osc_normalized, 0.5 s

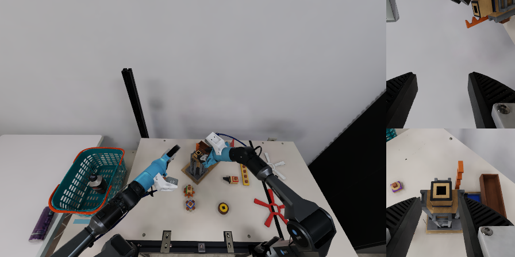R 364 -32 220, 49 54 -69, 73 -68 -1, 47. L 304 102 310, 84 -51 -18, 6 42 -91, 59. Camera -87 36 853, 70 -2 -71, 1 -100 3

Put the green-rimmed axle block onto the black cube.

[-0.001, 0.000, 0.003, 0.001, 0.000, -0.001, 0.00, -0.071, -0.133, -0.394, 0.314, 0.252, -0.082, -0.24]
